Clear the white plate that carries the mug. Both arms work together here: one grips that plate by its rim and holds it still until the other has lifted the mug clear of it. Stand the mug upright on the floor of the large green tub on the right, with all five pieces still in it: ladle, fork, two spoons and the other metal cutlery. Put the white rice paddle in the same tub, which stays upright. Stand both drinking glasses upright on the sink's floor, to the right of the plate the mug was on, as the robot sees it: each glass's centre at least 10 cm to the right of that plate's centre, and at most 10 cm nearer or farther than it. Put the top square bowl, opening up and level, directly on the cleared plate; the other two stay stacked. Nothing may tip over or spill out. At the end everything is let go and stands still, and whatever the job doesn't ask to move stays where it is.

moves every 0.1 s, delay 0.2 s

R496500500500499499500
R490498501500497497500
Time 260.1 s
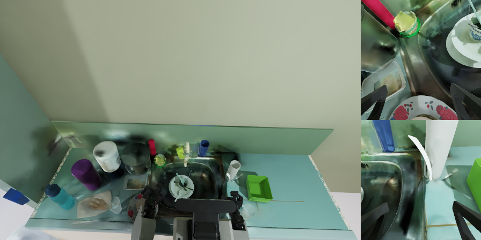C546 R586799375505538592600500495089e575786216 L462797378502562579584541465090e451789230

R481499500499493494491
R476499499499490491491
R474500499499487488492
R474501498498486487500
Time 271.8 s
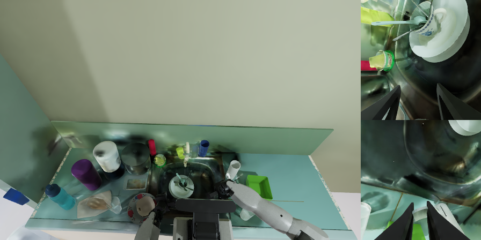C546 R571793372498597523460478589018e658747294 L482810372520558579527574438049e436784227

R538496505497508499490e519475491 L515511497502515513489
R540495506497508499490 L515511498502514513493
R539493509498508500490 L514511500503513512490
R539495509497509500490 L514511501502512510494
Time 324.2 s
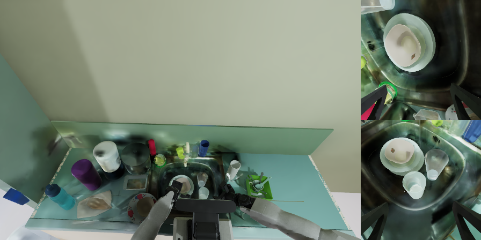C546 R565789371446565554571500570089e675721277 L497798374508591541467541415090e438791268

done
